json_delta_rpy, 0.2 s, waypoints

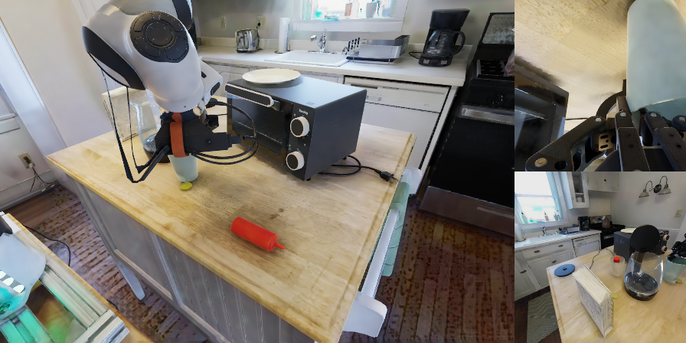R 442 -97 125, 49 49 -72, -67 74 4, 10. Camera 33 -565 399, 69 47 -55, 54 -84 -4

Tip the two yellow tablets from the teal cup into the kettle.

{"arm": {"position": {"x": -10.0, "y": 11.3, "z": 60.4}, "rotation": {"roll": 3.3, "pitch": 3.2, "yaw": -5.9}, "grip": 0.00}}
